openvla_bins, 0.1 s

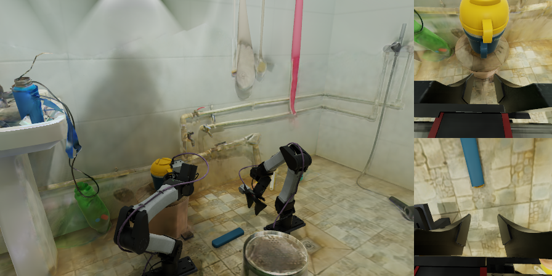R 252 393 1479, -52 85 4, -41 -29 87, 68. L -150 240 1244, -40 1 92, 91 -14 39, 51. Camera 958, 0 -95 -32

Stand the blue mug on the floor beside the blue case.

128 128 128 128 128 128 199 123 126 138 130 126 127 147
